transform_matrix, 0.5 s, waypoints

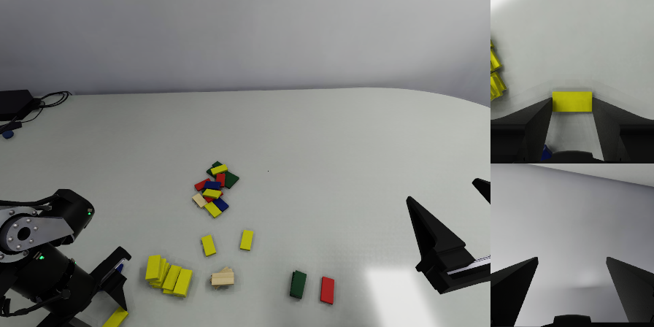R 236 -238 230, 98 21 -3, -21 97 -12, 88. L 149 242 14, -14 -22 -97, -85 52 0, 41. Camera 56 5 474, 70 3 -71, 1 -100 -3
right matrix: -0.004 -0.213 0.977 0.236 -0.119 0.970 0.211 -0.238 -0.993 -0.115 -0.029 0.230; gripper: 0.088
left matrix: -0.506 -0.852 -0.137 0.149 -0.822 0.524 -0.222 0.242 0.261 0.000 -0.965 0.014; gripper: 0.041

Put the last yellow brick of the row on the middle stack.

left matrix: -0.324 -0.942 -0.087 0.189 -0.910 0.335 -0.245 0.195 0.260 0.000 -0.966 0.063; gripper: 0.030
